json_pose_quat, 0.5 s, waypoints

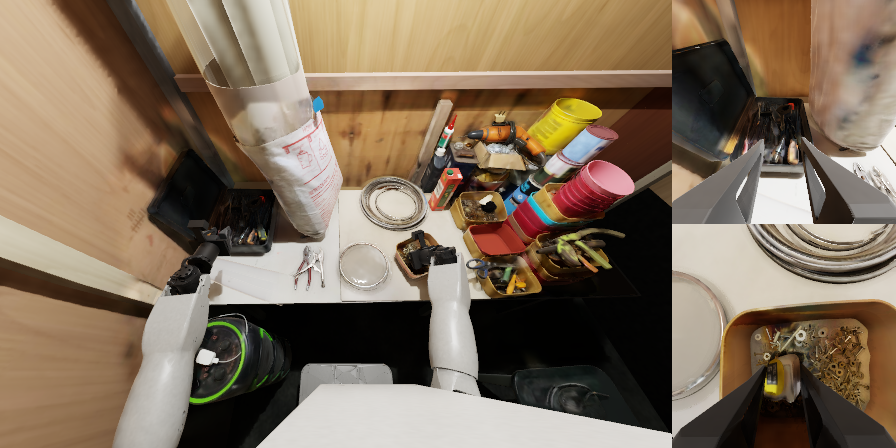R 553 -264 57, 46 18 -87, 34 -94 -1, 40. L 546 444 268, 95 3 -31, 3 -100 0, 44. Base. Head 0 56. Camera 160 59 872, 56 0 -83, 0 -100 0
{"right": {"position": [0.553, -0.264, 0.057], "rotation": [0.049, -0.952, -0.164, -0.252], "gripper": 0.040}, "left": {"position": [0.546, 0.444, 0.268], "rotation": [0.008, -0.808, -0.013, -0.589], "gripper": 0.044}, "base": [0.000, 0.000, 0.000], "head": [0.000, 0.974]}

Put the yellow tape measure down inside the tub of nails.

{"right": {"position": [0.557, -0.262, 0.052], "rotation": [0.049, -0.953, -0.167, -0.249], "gripper": 0.000}, "left": {"gripper": 0.045}, "head": [0.000, 0.972]}
